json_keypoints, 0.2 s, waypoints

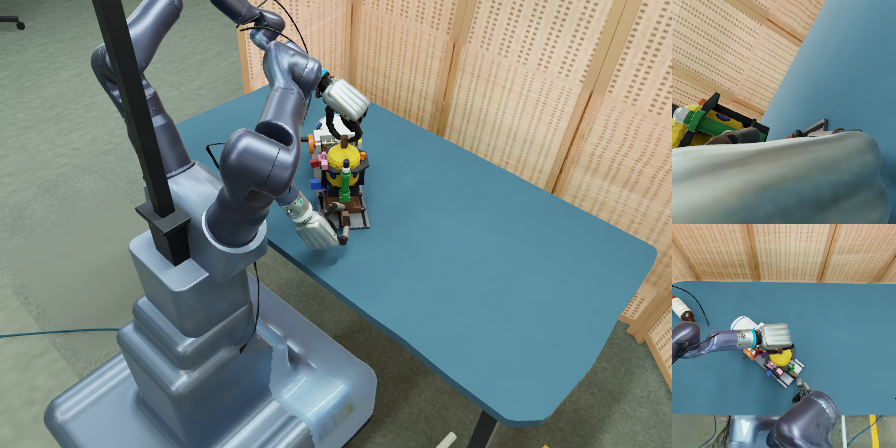R 317 -88 79, 99 -2 -13, -12 -48 -87, 45, tips -12 87 126, -27 124 149, -30 77 98, -43 78 81, -58 81 72. L 408 1 225, -23 -11 -97, 34 -94 2, 18, tips -3 93 113, 16 110 146, 17 78 90, 32 83 76, 51 85 69. Camera -399 -758 994, 52 50 -69, 70 -71 1
{"right": {"points": [198.3, -85.9, 94.4, 321.2, -72.7, 107.2, 313.2, -104.2, 50.7], "thumb": [-12.0, 87.2, 125.6], "index": [-27.0, 123.8, 149.2], "middle": [-29.7, 76.6, 97.7], "ring": [-42.8, 78.3, 81.2], "little": [-58.4, 81.0, 72.2]}, "left": {"points": [436.2, 14.1, 341.2, 415.0, -16.6, 225.5, 401.8, 19.3, 224.8], "thumb": [-3.5, 92.9, 112.8], "index": [15.5, 110.3, 145.7], "middle": [16.8, 78.2, 90.4], "ring": [31.8, 83.3, 75.8], "little": [50.5, 85.5, 68.5]}}

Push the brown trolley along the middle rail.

{"right": {"points": [198.1, -85.9, 94.3, 321.4, -71.4, 109.3, 312.7, -105.4, 48.3], "thumb": [-11.8, 87.8, 124.7], "index": [-27.0, 123.6, 149.1], "ring": [-42.9, 78.2, 81.4]}, "left": {"points": [437.1, 15.1, 333.1, 412.7, -7.3, 217.3, 405.8, 11.5, 216.8], "thumb": [-3.4, 92.7, 113.6], "index": [15.5, 110.2, 145.7]}}
